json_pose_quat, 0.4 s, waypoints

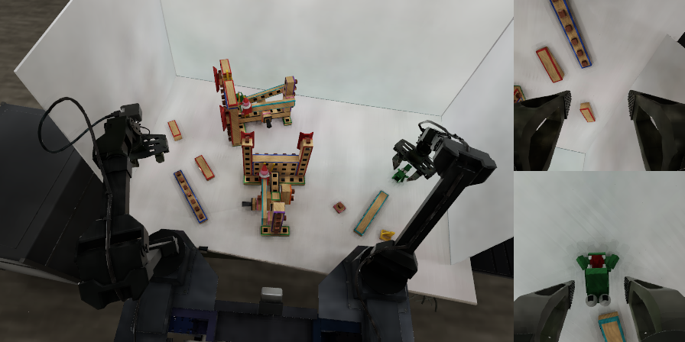R 374 -453 58, 0 0 -100, -78 -63 0, 52. L 231 361 264, 19 5 -98, -28 96 0, 55. Camera -197 31 996, 50 3 -87, 7 -100 1
{"right": {"position": [0.374, -0.453, 0.058], "rotation": [0.001, -0.903, 0.429, -0.002], "gripper": 0.052}, "left": {"position": [0.231, 0.361, 0.264], "rotation": [0.101, -0.141, 0.985, 0.013], "gripper": 0.055}}

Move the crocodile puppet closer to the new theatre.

{"right": {"position": [0.387, -0.457, 0.068], "rotation": [0.003, -0.906, 0.422, -0.025], "gripper": 0.010}}
